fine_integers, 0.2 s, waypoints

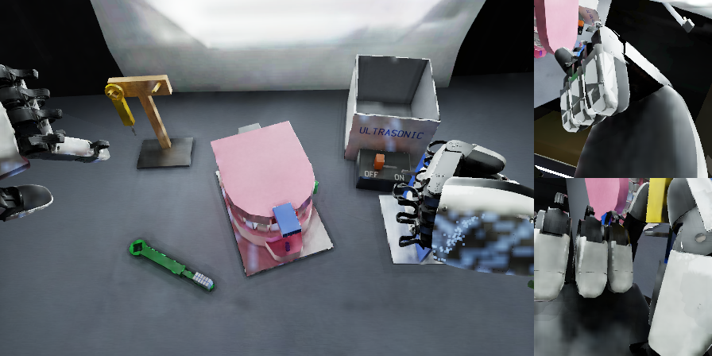R 406 -149 164, 63 -3 -78, -4 -100 1, 14, tips 39 91 67, 40 53 73, 25 72 4, 39 72 -9, 54 69 -26. L 403 271 206, -1 -40 -92, 34 -86 37, 61, tips 26 -112 72, 31 -28 75, 17 -69 6, 32 -69 -7, 46 -70 -20. Camera 180 42 485, 59 3 -81, -1 -100 -5
40560,-14891,16447,29377,-540,10447,1383,3897,9091,6696,4016,5288,7324,2519,7244,420,3946,7226,-864,5441,6876,-2574,40251,27089,20613,26921,4712,-1154,6148,2647,-11215,7195,3056,-2814,7469,1742,-6879,589,3153,-6904,-747,4587,-6970,-2034

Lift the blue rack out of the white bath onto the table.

40411,-14825,15520,29416,-476,10603,0,3898,9091,6694,4016,5287,7325,2519,7244,420,3946,7226,-864,5441,6876,-2574,40240,27066,20613,26905,4705,-1166,5843,2642,-11230,7197,3055,-2798,7472,1742,-6879,589,3153,-6904,-748,4587,-6970,-2034
